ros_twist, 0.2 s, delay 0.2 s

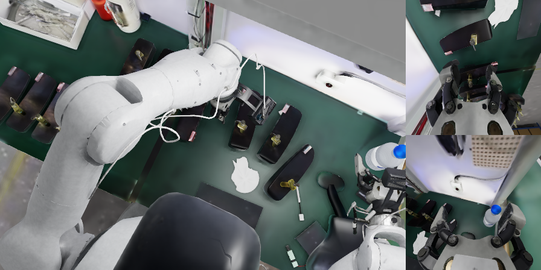R 458 -347 270, 94 24 -25, 25 -97 -1, 120. L 438 40 170, -7 -21 -97, -99 16 3, 57. Camera 187 2 1227, 15 7 -99, 41 -91 0

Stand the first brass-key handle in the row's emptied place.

right_twist: {linear: {x: 0.000, y: 0.000, z: 0.000}, angular: {x: 0.00, y: 0.00, z: 0.00}}
right_gripper: {position: 0.120}
left_twist: {linear: {x: -0.008, y: -0.040, z: 0.000}, angular: {x: -0.05, y: 0.03, z: 0.03}}
left_gripper: {position: 0.058}
